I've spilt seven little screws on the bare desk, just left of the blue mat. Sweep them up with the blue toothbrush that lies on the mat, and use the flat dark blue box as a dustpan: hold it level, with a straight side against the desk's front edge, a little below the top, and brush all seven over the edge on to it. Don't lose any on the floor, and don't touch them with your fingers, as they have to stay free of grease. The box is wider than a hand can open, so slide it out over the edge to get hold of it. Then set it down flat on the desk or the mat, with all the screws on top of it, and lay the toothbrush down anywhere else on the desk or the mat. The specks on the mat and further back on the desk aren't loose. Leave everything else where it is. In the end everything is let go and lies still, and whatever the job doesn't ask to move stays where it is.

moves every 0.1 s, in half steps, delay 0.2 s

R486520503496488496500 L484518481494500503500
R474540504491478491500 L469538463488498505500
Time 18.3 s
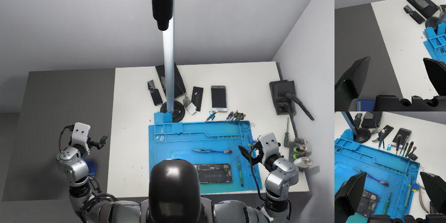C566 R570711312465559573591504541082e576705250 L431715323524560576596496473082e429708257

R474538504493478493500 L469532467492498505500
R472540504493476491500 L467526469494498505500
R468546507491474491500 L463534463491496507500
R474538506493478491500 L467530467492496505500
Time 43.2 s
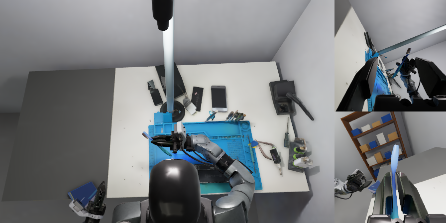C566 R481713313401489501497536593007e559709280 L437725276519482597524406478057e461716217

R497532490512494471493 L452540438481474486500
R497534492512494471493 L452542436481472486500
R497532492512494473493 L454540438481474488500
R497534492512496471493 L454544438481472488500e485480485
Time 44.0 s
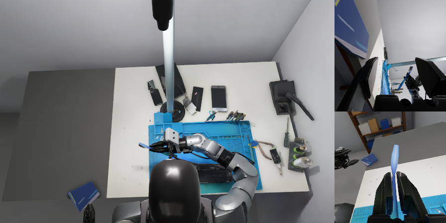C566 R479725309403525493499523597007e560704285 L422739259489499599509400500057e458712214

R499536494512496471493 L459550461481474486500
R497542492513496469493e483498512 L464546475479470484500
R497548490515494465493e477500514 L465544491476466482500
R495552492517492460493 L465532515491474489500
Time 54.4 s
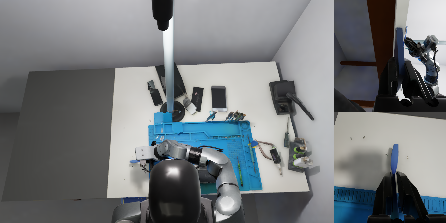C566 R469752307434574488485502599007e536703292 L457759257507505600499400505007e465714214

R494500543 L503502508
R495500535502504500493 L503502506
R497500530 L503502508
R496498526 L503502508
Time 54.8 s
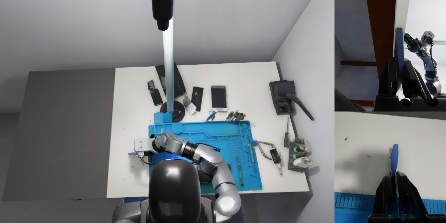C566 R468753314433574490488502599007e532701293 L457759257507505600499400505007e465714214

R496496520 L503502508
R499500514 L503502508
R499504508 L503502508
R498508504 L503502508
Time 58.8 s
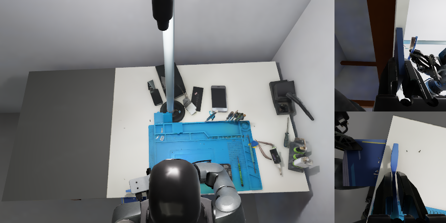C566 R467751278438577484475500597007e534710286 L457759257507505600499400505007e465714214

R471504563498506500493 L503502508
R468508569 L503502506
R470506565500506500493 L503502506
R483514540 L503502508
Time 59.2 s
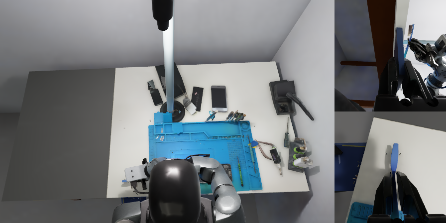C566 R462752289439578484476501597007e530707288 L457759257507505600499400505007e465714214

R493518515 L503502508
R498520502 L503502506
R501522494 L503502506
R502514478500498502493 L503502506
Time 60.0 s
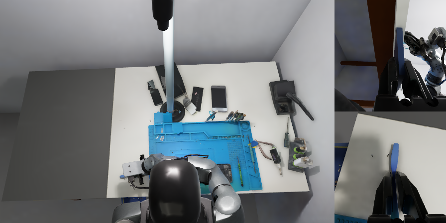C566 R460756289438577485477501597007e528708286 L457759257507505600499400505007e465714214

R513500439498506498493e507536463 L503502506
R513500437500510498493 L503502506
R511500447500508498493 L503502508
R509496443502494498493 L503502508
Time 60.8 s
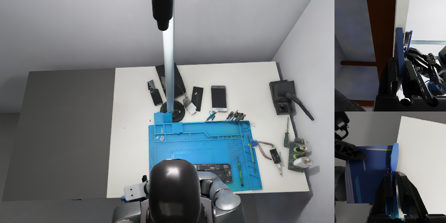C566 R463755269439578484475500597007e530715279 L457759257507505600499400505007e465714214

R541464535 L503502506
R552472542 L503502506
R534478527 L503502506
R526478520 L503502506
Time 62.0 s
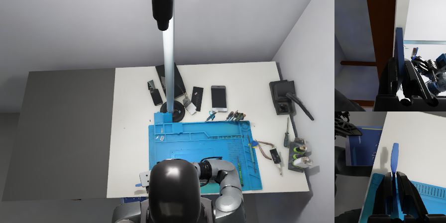C566 R478747282440578483474501597007e544709287 L457759257507505600499400505007e465714214

R509490509 L503502506
R507490507 L503502506
R503492506 L503502506
R500494502 L503502506
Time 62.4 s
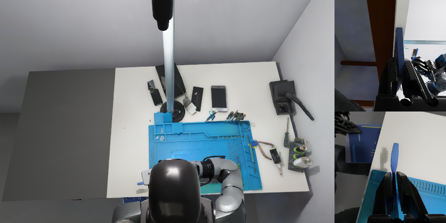C566 R480746284440578483474501597007e546708287 L457759257507505600499400505007e465714214

L503502506
L503502506
L503502506
L503502508
L503502506
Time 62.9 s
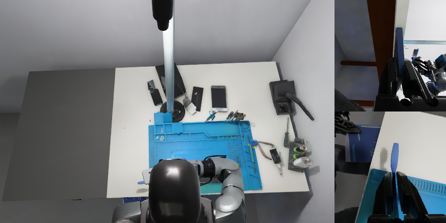C566 R480745284439577483474501597007e546708287 L457759257507505600499400505007e465714214

L503502506
L503502506
R520506520500506500493 L504498500
R538510545500510500493 L503492492498498500494
R534510541500510500493 L503492492
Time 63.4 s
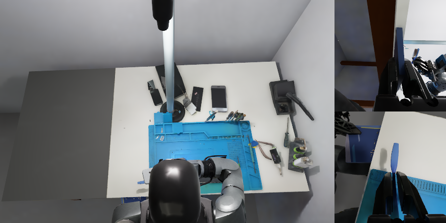C566 R480745284439577483475501597007e548707287 L457759257507505600499400505007e465713214

R530506542500510502493 L503478494500498498494
R536508549500510502493 L504466498502500498494
R532508545502510500493 L504470498
R532508547502510502493 L500474504504498498494
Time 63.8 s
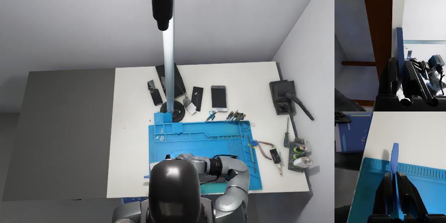C566 R488748292438577486481503598007e555706286 L457756256507506600499400506007e466711212

R539510553502512502493 L496478504
R534510547502510500493 L496482502
R532508549502510502493 L477490512500490498494
R541510557502512502493 L460496522500482498494
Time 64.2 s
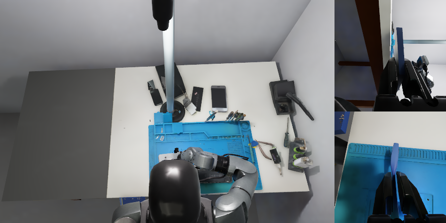C566 R495749299437577490488503599007e560703285 L456752257508504600499400504007e466708210

R536508549504510500493 L463498517500484500494
R534506547504510500493 L460500522500484500494e488504503
R532506545502510500493 L456502522500484500494e486506505
R539508551502512500493 L452502524502482500494
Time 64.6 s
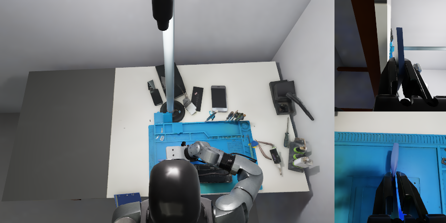C566 R500751305436576493492503600007e563702283 L451751260500504600499400504007e466709210

R525512534502506500493 L460504522500482498494
R514512519 L463506513498486498494
R507512511 L471506511498488498494
R503512506 L477506508500490500494
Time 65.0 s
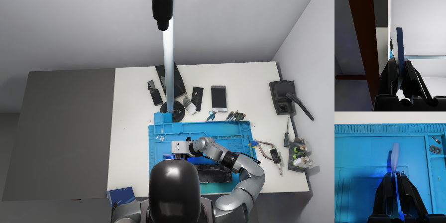C566 R504753311435576496497502600007e564702283 L444752264491504600498400504007e464710211

R502512504 L480506506500490500494
R504510502 L486506501500494500494
R504508502 L486506501498494500494
R504510502 L486508501498494500494
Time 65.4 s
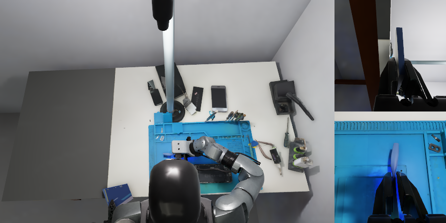C566 R504754311435576496497502600007e564702283 L441753266487503599498400503007e463712213

R504510504 L486510503500494498494
R502508504 L490508501
R502506504 L492506497
R502504502 L496504496
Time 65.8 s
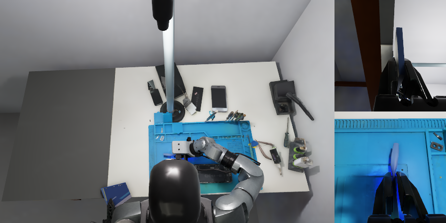C566 R504755311435576496496502600007e563703283 L439754267486503599498400503007e463713214

R502504502 L498502496
R502504502
hold
hold
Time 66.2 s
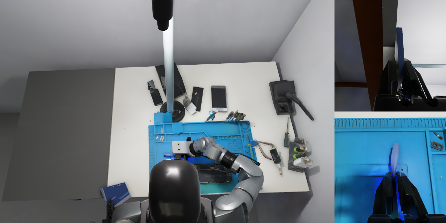C566 R504755311435576496496502600007e563703283 L439754267485503599497400503007e462713214

hold
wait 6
R500498500500500500526 L500500500500498500519
R500498500500500500526 L500500500498498500519
R500498500500500500520 L498500502500500500515
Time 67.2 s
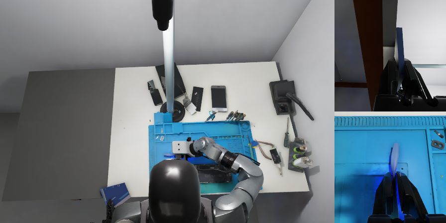C566 R505756311436577496496502600012e563703283 L439754267485503599497400503010e462713214

hold
hold
hold
hold
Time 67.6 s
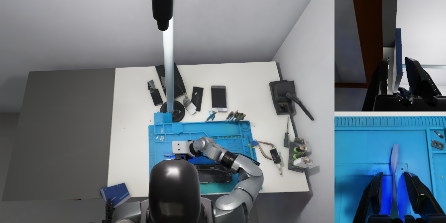C566 R505755311436577496496502600032e563703283 L438754267484504599497400503024e463713214

L503502486498500500500
L503502470
R508482501 L509500443492504501500
R516466503 L516500426486506499500
R524442502 L519488446478508498500
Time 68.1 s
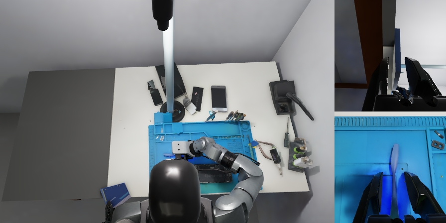C566 R505755312436577496496502600032e564702283 L438754262484504599497400504024e463711212

R524428498 L520478476476506496500
R520432498 L514470501480506498500
R508458497 L508476519484504497500
R500482498 L504486528482504498500
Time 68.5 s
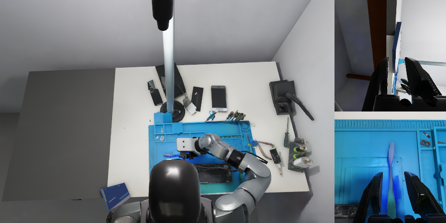C566 R510745312437578497497501600032e568697282 L442752255488519597496402519024e465704207

R498494498 L501490538488502499500
L500494542
L496496543
L496496545
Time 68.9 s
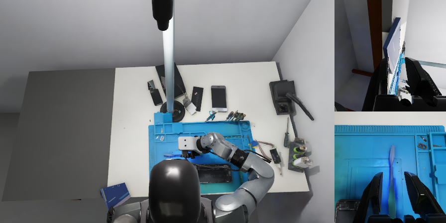C566 R510743312436577496496501600032e569695282 L442750261490527596496404527024e467701205

L496496543
L496496545
L494496545
L494496545e511526515
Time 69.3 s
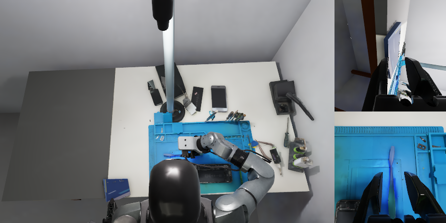C566 R510742312436577497496501600032e569695282 L442751268490528596495404527024e467704207

L496488520498500500500e517510507
L500480496492500501500
L496470478488502501500
L492464481490500501500
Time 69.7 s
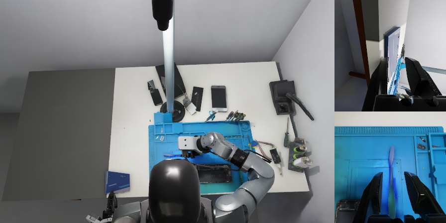C566 R510742312436577497497501600032e569695282 L441750272490530595495404529024e469705208

L491464485492500501500
L491470489494500501500
L491474491496500500500
L493478493496502500500e510496499
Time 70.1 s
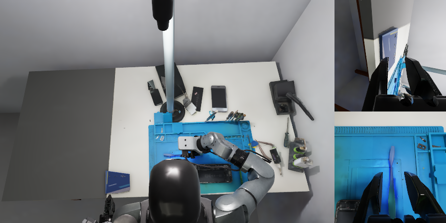C566 R510742312436577497497501600032e569695282 L440745268489536593495407536024e470701205

L493482493e512500501
L493482493496500500500
L495482492
L495482492496500500500
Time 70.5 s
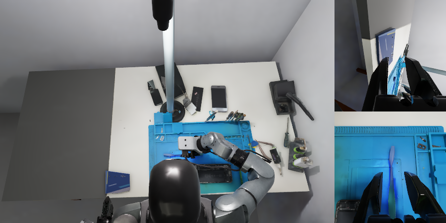C566 R510742312436577497497501600032e569695282 L439743267490539592495408538024e471699205

L496488496
L496492500
L498494500
L498494500
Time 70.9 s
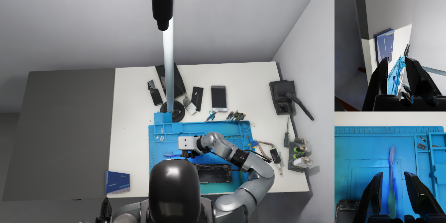C566 R510742312436577497497501600032e569695282 L439741266490540591494408540024e471698204

L498494500
L498496498
hold
hold
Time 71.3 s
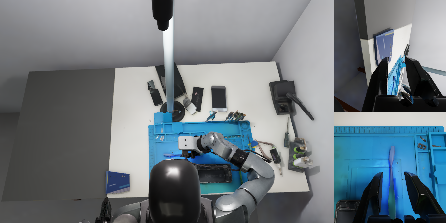C566 R510742312436577497497501600032e569695282 L439741266490540591494408540024e471698204

hold
hold
hold
hold
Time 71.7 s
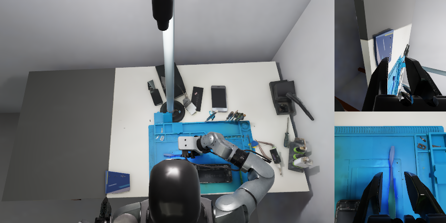C566 R510742312436577497497501600032e569695282 L438740266490540591495408540024e471698204

hold
hold
hold
hold
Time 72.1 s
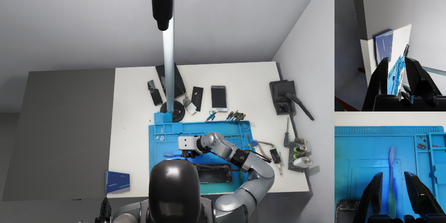C566 R510742312436577497497502600032e569695282 L438740266490540591495408540024e471698204

hold
hold
hold
hold
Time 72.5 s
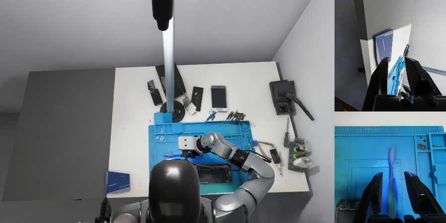C566 R510742312436577497497502600032e569695282 L438740266490540591495408540024e471698204

done
